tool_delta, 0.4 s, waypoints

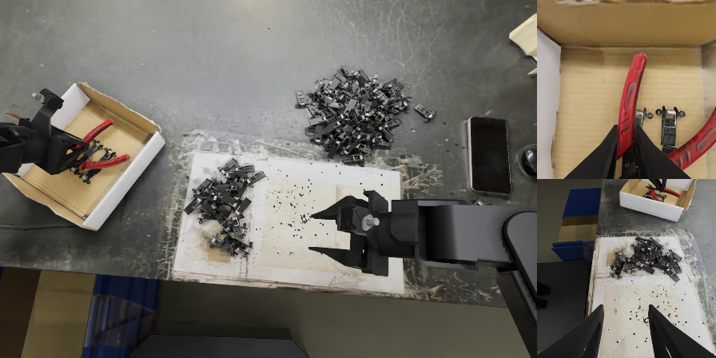R 71 442 53, -80 59 9, 12 0 99, 44. L -394 568 250, 26 87 42, 86 0 -52, 17. Camera 600, -1 96 29, 100 1 0

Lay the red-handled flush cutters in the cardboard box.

R500500500499500501501 L499501501500499501516
